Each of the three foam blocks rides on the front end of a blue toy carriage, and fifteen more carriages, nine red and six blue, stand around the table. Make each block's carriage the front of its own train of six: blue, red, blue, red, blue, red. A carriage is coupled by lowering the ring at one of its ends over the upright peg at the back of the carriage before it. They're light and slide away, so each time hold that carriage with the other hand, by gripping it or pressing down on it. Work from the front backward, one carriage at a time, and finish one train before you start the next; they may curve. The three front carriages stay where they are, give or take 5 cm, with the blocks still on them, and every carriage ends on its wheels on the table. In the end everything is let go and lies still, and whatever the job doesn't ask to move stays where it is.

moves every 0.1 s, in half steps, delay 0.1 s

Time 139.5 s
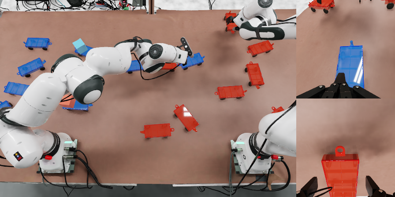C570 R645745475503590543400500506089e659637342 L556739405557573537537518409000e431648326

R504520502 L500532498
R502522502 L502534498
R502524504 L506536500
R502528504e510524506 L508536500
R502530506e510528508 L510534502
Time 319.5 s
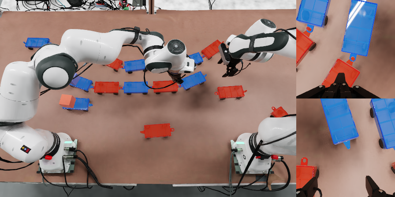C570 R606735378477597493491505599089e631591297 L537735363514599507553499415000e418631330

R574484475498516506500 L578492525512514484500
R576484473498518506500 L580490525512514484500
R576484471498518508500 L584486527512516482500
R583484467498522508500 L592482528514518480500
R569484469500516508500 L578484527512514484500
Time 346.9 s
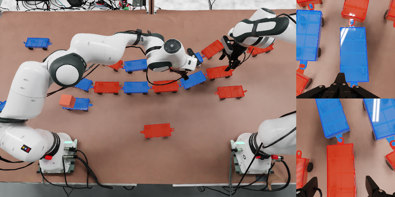C570 R609739388473594478487519597088e635598312 L550739372531594509537497407000e420642335

R480482506496504508500 L482470478494506502500
R480482506496504508500 L482470478494506502500
R480482506496504508500 L482470478494506502500
R484486506498502506500 L482470478494506502500
R490490504 L482474482496504504500
R494496502 L484482488
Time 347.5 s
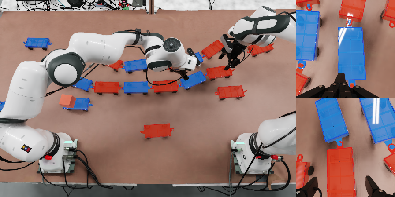C570 R607736389471593478488520597088e635598312 L549737371532595507535495407000e419640335

L488492492
L492500492
L496504494
L496506496
L498504496
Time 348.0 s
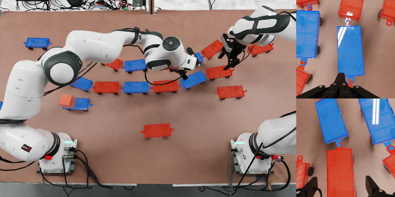C570 R606736389470593478488520597088e635598312 L548735370531595507535496406000e418637335

L498504498
L498504498
L498504498
L498504498
L498504496
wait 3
R474494510500508502500 L472498500496502500500
R446490521502518502500 L444494503492506502500
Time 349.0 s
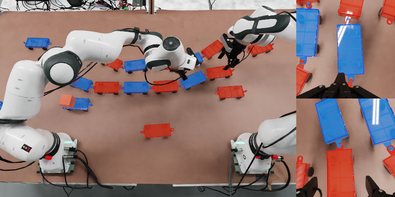C570 R605736389469593478489520597088e635598312 L547736370530595506535495406000e416637335

R425486531502526500500 L418488505490508502500
R434490529502524498500 L424486507492506502500
R429494531502528496500 L416488503492506502500
R423500535504532496500 L414490497490508504500
R415502539504534498500 L410492492490510504500
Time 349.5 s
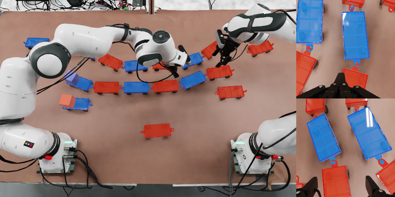C570 R594733392466592482501520598088e633598312 L535735371529596499531490406000e408633339

R431506533502528498500 L426492493492508502500
R427510533502528498500 L422492495492508502500
R423514539502532498500 L418492493490508504500
R413518543502536498500 L410492494490508504500
R427518537502530500500 L428492497492506502500
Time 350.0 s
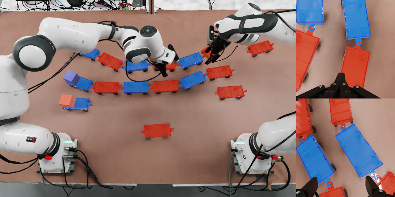C570 R578731398464593491521518596088e629598313 L518735371526596490525483405000e395628342

R425520535502530500500 L426492497492506502500
R423518537502532500500 L420492495492506504500
R415518539502536500500 L412490494490508504500
R429516533502528500500 L430488497494506502500
R427518531502528500500 L428488497494506502500e452468489
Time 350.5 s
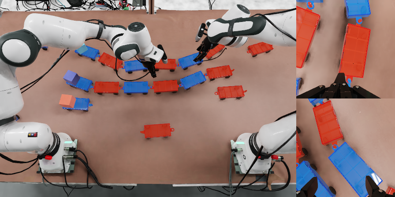C570 R566731402463593498537517591088e625600315 L504735370523596482521477405000e385625343

R425518533502532500500 L422488493494506504500e452468485
R419518535502536498500 L412488492492508504500
R434518529502528498500 L430486495496506504500
R436520529502528496500 L428486497494506504500
R439520531504530496500 L424486493494506504500
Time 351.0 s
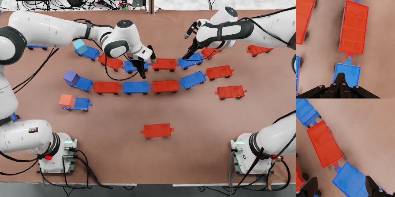C570 R551731405462592505554518582088e620602317 L488735368519595474517471406000e375621342

R433520533504534494500 L416486491492508504500
R446520527504526494500 L434486495496506502500
R442520525504526494500 L430486495496506502500
R442520525506528494500 L426488491496506504500
R436520527506534494500 L418486487494508506500
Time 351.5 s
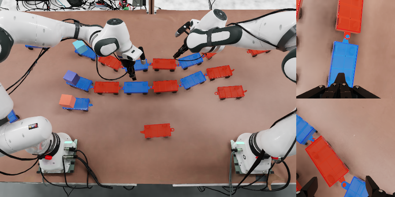C570 R540731407464593512568517571088e613605318 L473735365515593467512465407000e366619341

R448520523506526494500 L436486493496506504500
R446520519506526494500 L432486493496506504500
R446520519506528494500 L428486491496506504500e471466466
R440518519506532494500 L418486487496508506500e469464463
R450518517506524496500 L434486495498506504500
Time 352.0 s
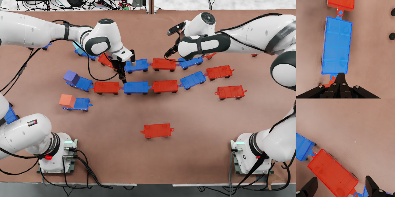C570 R529731408469593518581516556088e606607317 L459735360510591459508459409000e358616338

R448518513508526496500 L432486493500506506500
R450518513508528494500 L430486489498506506500
R446518511508532494500 L420486483496506506500
R452516511508524494500 L438486491498504504500
R452516507508524494500 L434488491498506504500
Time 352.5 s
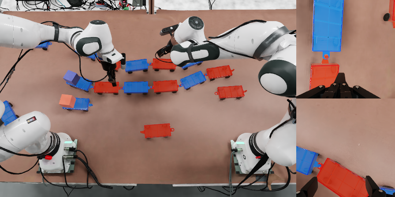C570 R521732407474594523589515543088e599608314 L446734356505589454506454411000e352613334

R454516505508528494500 L430488489498506506500
R452516503508532494500 L422488483498508506500
R460516503508524494500 L438488491500506506500
R460514497506524494500 L436488491500506506500
R464514493506526492500 L430488487500506506500
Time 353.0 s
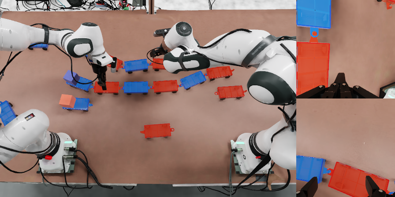C570 R513732404479593528596514526088e590610309 L432734350500586449503449414000e346611329

R462512491506532492500 L422488483498508508500e493460450
R468512495508524492500 L438488491502506506500e499462456
R466512491508524492500 L434490491502506506500
R468512487508526492500 L430490487502508508500
R468512483508530492500 L422490481500510508500
